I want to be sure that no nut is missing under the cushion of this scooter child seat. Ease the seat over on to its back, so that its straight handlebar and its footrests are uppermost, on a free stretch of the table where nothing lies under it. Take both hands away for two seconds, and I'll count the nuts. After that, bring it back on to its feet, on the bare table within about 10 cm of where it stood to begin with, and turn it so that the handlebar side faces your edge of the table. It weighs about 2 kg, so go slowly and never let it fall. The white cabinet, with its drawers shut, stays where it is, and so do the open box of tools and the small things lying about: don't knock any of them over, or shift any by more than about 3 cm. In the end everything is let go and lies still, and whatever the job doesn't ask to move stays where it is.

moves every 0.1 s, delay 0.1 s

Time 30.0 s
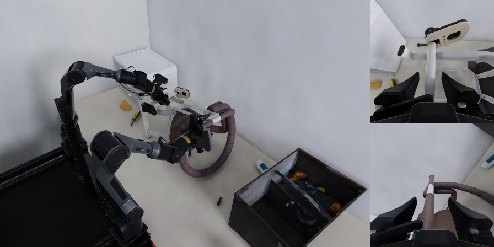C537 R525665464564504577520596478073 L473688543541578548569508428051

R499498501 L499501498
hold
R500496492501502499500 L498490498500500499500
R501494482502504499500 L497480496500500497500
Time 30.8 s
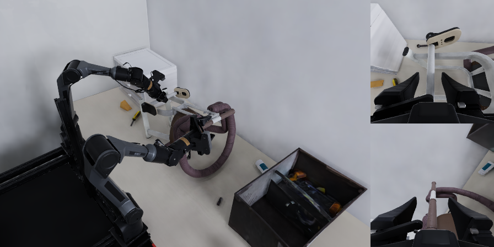C537 R526661456570500572520596481073 L471681541544577546568506427051

R501496463500508498500 L468481505498501494500
R500496463501508498500 L465488507498501495500
R500496463501509498500 L464495510498501495500
R500496462501509498500 L463499510498501494500
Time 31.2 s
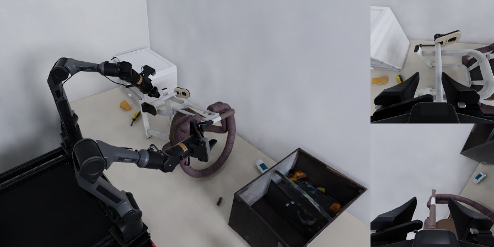C537 R527658444576497565520596481073 L461676541547576544567502426051

R500496462501510499500 L463502509498500494500
R499500476500506500500 L463498508499500493500
R499503489 L462493507500500492500
R499505496 L462491506501500491500
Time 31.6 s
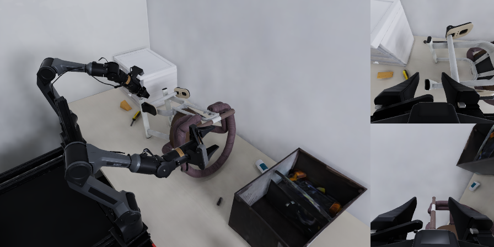C537 R527655434582494557520596481073 L447679544549576543567498426051

R498505498 L462492506501500491500
R498505499 L461494506501499491500
R498505499 L462495506501499492500
R499504499 L463498505502498492500
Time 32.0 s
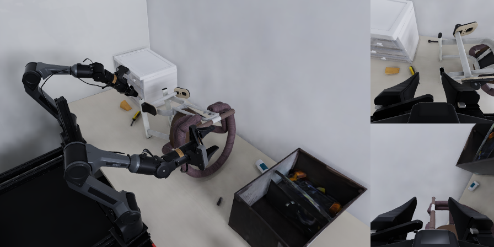C537 R527656433582494557520596481073 L433678546553572543567494426051

R499502499 L462501505503498492500
L463502505503497492500
L462500502504496492500
L463497500505496492500
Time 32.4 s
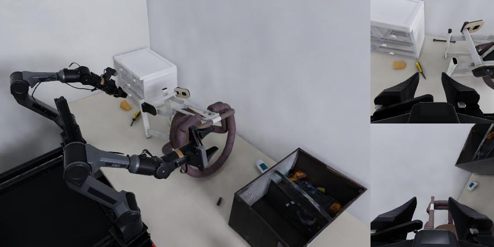C537 R527656433582495557520596480073 L419681547556569546569492428051

L465496499506496492500
L476495500505497494500
L481496499505496494500
L483497499505495495500
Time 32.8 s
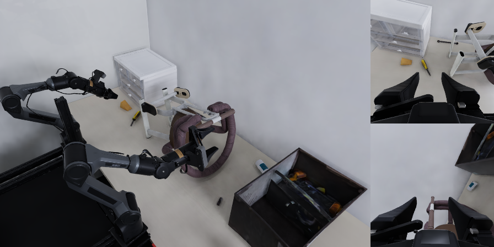C537 R527656433582495557520596480073 L408682546557564551572491431051

L483499499505495495500
L484498501504495496500
L487497501504495497500
L489497501503496497500
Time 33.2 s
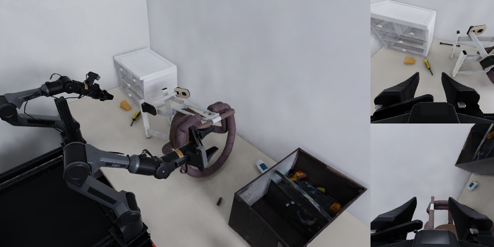C537 R527656433582495557520596480073 L402682545557560556574491434051

L490498500502496497500
L490499500503497498500
L490499500503497498500
L491499500502498499500
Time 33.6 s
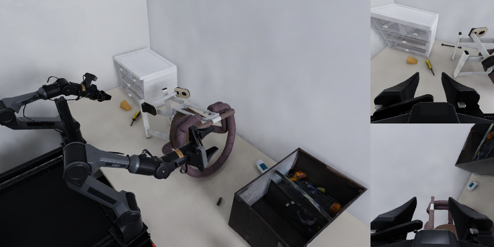C537 R527656433582495557520596480073 L399682545557557559576491436051

L494498501
L497497501
L499497500
L499496500
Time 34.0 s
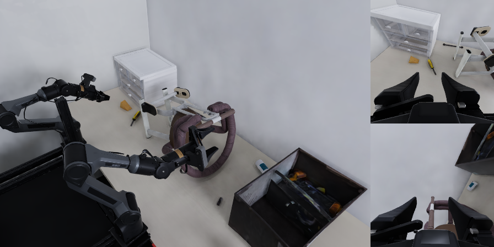C537 R527656433582495557520596480073 L398683545555557560577492437051

L499496500
L499497500
L500498500
hold
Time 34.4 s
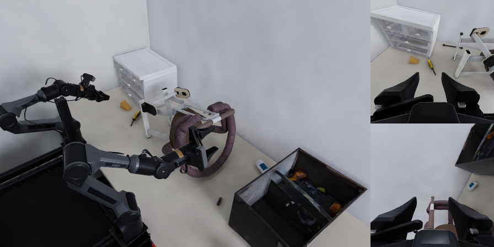C537 R527656433582495557520596480073 L398682545556557561577492437051

hold
hold
hold
hold
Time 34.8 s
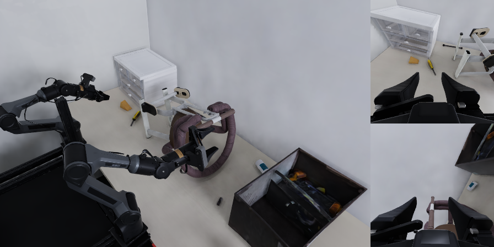C537 R527656433582495557520596480073 L398682545556556561577492437051

hold
hold
hold
hold
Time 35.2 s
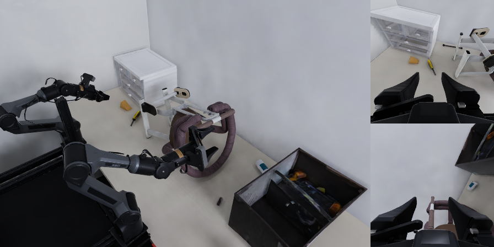C537 R527656433582495557520596480073 L398682545556556561577492437051

hold
hold
hold
hold
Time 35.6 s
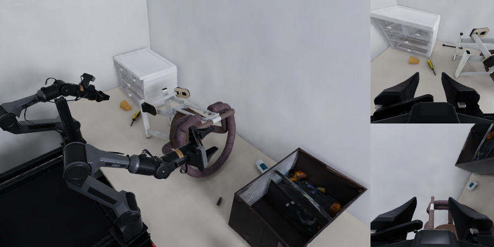C537 R527656433582495557520596480073 L398682545556556561577492437051

hold
hold
hold
hold
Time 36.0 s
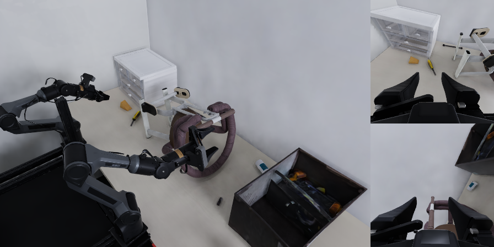C537 R527656433582495557520596480073 L398682545556556561577492437051

hold
hold
hold
hold
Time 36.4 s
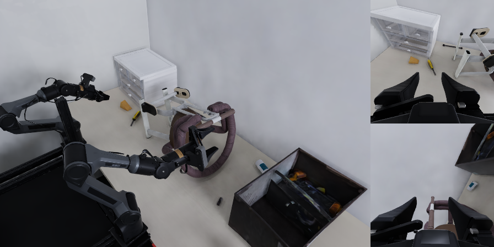C537 R527656433582495557520596480073 L398682545556556561577492437051

hold
hold
hold
R499504515499496502500
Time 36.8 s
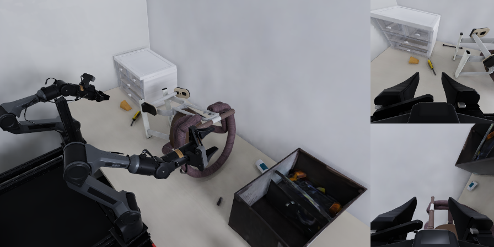C537 R527656433582495557520596480073 L398682545556556561577492437051

R496507530498492504500
R496508532498491504500
R497508535498491504500
R498508538498491505500
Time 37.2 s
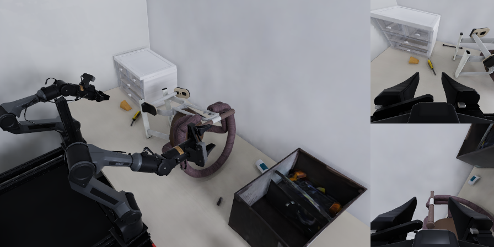C537 R525659440577499564518596479073 L398682545556556561577492437051

R498507535498492505500
R498506531498493504500
R498505528499494503500
R499505525499494503500
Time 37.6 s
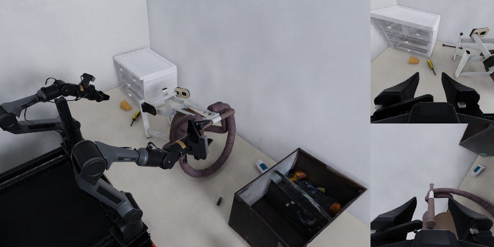C537 R523661451571505571515596478073 L398682545556556561577492437051

R499504522499495503500
R499503517499496502500
R499503515499497502500
R499502514500497502500
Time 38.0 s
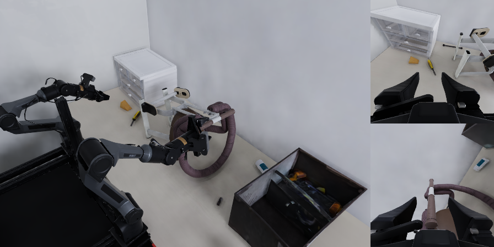C537 R523663456567507574514596478073 L398682545556556561577492437051

R500502514500497502500
R500502513
R500502513500498502500
R499502512
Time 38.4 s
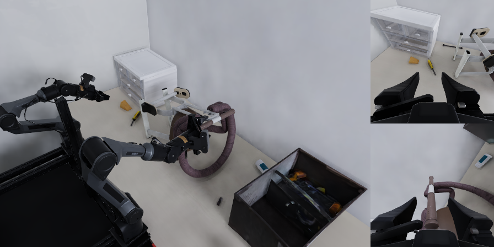C537 R522663460565509575513597478073 L398682545556556561577492437051

R500501509
R501500506
R502500504
R502500504
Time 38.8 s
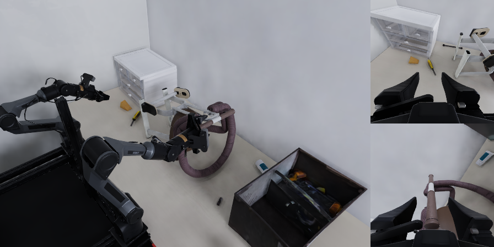C537 R522664461564509576512597477073 L398682545556556561577492437051

R502500504
R502500504
R501500503
R500499502
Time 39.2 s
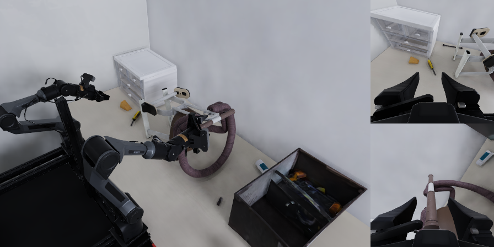C537 R522664462564510576512597477073 L398682545556556561577492437051

hold
hold
hold
hold
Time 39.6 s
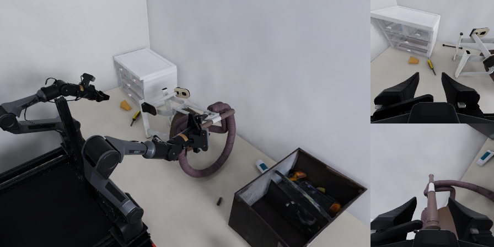C537 R522664462564509576512597478073 L398682545556556561577492437051

hold
R500501500500499500460
R500501500500499500460
R500500500500499500460
R500499500500499499460
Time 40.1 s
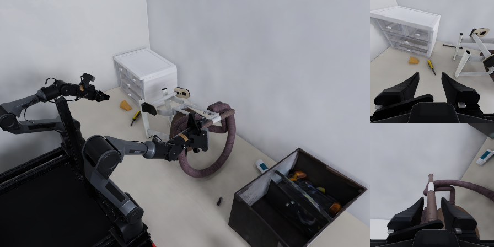C537 R522664462564510576512597478033 L398682545556556561577492437051

R500499500500500499474
R501501499499500500482
R501501499499500500483
R501501499499500500484
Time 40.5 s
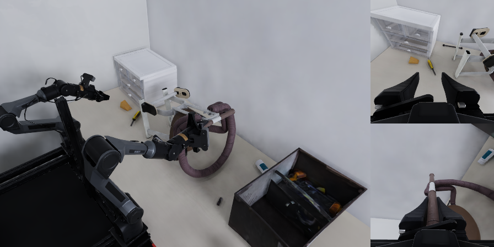C537 R522663463563509577512597478017 L398682545556556561577492437051

hold
hold
hold
hold
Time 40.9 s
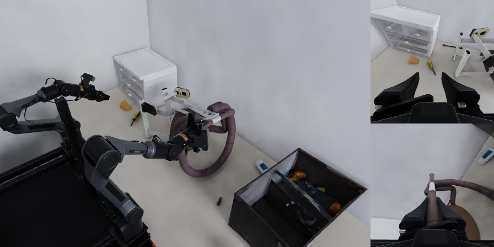C537 R522663463563509577512597478016 L398682545556556561577492437051

hold
R501496503
R501491506498500498490
R501483512496499497490
R500476516496498496490
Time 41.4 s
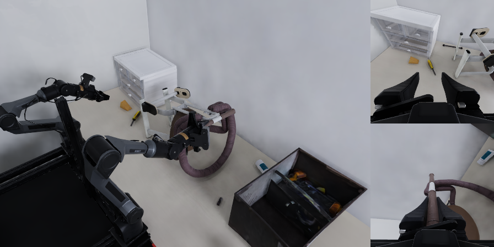C537 R523663463563511576512596476016 L398682545556556561577492437051

R499465521496496494490
R496455526498495492490
R492444532499493490490
R487433538500491487490
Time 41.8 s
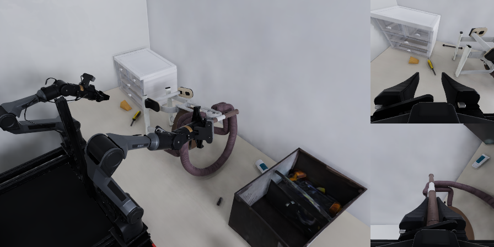C537 R527662466565522573508593464016 L398682545556556561577492437051

R483435534504490486490
R478427541506487483490
R476431537509487484490
R475436532511488485490
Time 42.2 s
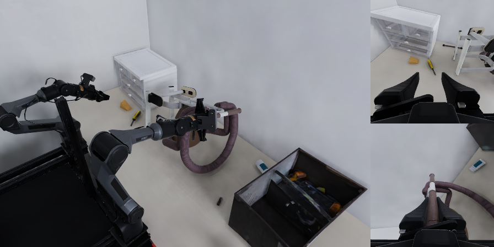C537 R529659471565531570509588453016 L398682545556556561577492437051

R473430538511487485490
R474434535511487486490
R474438531513488487490
R471432539512486486490
